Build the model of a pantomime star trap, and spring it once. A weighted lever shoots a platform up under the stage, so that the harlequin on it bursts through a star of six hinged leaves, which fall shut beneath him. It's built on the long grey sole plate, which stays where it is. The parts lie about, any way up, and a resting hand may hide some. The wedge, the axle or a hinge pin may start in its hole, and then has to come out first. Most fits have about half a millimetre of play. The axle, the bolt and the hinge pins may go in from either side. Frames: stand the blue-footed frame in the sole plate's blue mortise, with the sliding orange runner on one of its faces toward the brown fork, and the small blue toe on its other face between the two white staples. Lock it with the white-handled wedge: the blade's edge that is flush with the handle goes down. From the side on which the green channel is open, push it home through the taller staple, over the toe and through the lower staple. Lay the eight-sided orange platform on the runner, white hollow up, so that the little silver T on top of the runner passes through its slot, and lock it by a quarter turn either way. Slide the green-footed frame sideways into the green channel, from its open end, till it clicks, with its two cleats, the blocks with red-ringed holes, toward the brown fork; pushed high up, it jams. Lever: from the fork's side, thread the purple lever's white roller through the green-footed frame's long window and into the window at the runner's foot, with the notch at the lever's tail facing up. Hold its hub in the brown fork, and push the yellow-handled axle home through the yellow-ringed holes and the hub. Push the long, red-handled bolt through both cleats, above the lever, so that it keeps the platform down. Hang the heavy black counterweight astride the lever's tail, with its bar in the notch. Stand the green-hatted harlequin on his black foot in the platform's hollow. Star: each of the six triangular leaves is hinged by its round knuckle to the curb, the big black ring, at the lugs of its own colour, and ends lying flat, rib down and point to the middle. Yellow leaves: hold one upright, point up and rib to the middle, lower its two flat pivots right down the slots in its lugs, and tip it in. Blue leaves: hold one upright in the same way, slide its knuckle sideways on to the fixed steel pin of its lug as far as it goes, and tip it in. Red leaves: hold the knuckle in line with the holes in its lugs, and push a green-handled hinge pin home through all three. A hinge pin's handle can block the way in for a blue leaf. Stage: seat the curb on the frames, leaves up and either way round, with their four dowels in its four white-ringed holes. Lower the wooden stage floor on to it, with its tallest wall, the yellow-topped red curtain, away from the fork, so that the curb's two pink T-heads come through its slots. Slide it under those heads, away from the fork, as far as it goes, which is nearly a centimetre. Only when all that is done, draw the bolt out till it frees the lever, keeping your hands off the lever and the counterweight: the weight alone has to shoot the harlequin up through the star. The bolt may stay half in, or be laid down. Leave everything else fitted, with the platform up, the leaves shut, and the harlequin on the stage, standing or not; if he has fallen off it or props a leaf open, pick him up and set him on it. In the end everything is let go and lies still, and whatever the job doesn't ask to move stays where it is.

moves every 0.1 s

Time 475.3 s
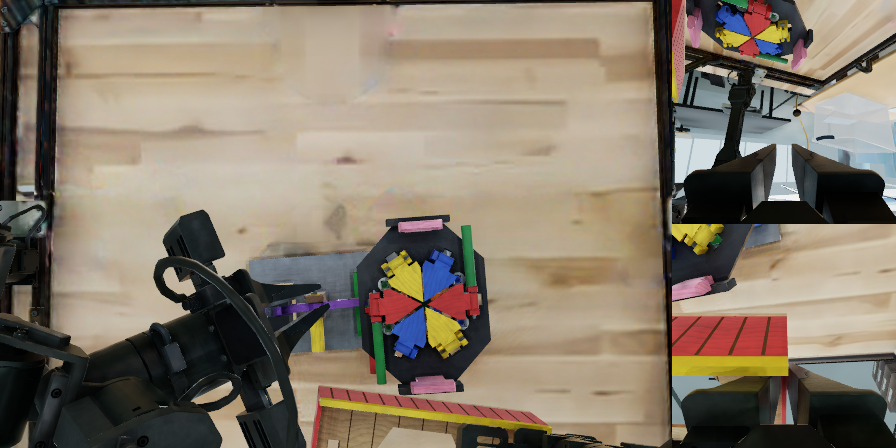C586 R541660202488598483598509482004 L493628243576557532459504591013

R493496502497520500497
R493497503498520500497
R494498504498520499497
R494497504498520500497
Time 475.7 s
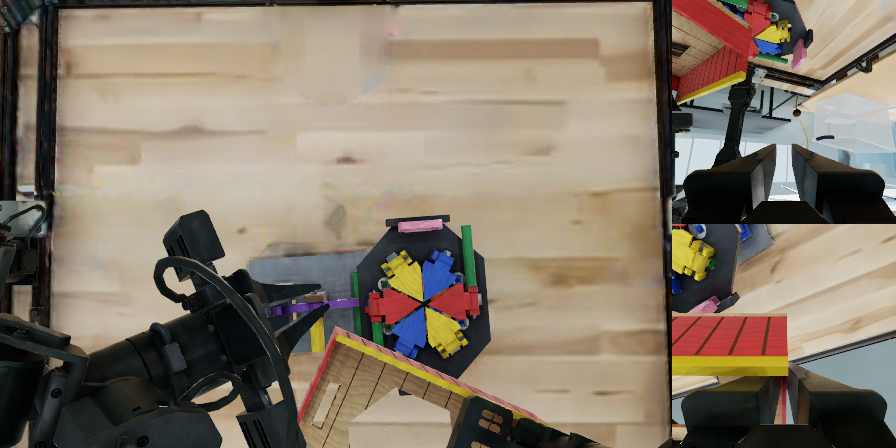C586 R539659203484597484589508456004 L493628243576557532459504591013

R494499504499520499497
R493499505499520499497
R493500505499520499497
R494500506498520500497
